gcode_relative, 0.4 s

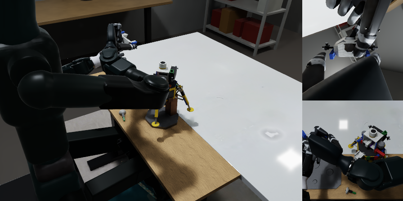R 423 162 342, 83 52 -20, -40 80 45, 90, tips -21 18 211, -15 125 208, -28 67 143, -46 80 131, -69 90 130. L 426 177 313, 67 -37 64, 73 48 -49, 56, tips 3 53 219, -1 127 214, 16 74 153, 34 84 140, 58 94 142. Camera -34 -789 747, 42 69 -58, 85 -52 -1

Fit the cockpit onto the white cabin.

T1 G91 G1 X-0.3 Y0.8 Z0.4 A-0.2 B-0.3 C0.1 S52.8
T1 M100 (thumb) -1.2 6.0 1.5
T1 M100 (index) -1.5 -3.9 0.7
T2 G91 G1 X0.0 Y0.0 Z0.0 A0.0 B0.0 C0.0 S9.3
